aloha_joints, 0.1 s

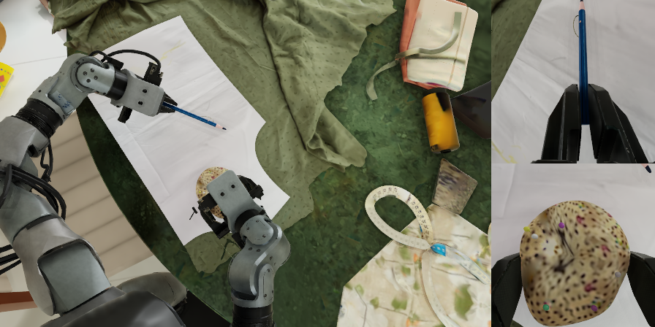R joints -61 12 36 14 -17 49 61, 224 181 39, -7 75 -65, 100 8 -2, 72. L joints 18 80 20 26 -34 -21 -63, 224 364 59, 57 -38 -73, -78 -54 -32, 6. Camera 175 15 812, 14 24 -96, 86 -52 0
[0.322, 1.403, 0.356, 0.460, -0.590, -0.366, -1.094, 0.08, -1.062, 0.218, 0.628, 0.244, -0.301, 0.857, 1.071, 0.88]

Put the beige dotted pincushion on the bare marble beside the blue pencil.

[0.322, 1.403, 0.356, 0.460, -0.590, -0.366, -1.094, 0.00, -1.073, 0.215, 0.620, 0.248, -0.298, 0.861, 1.079, 0.67]
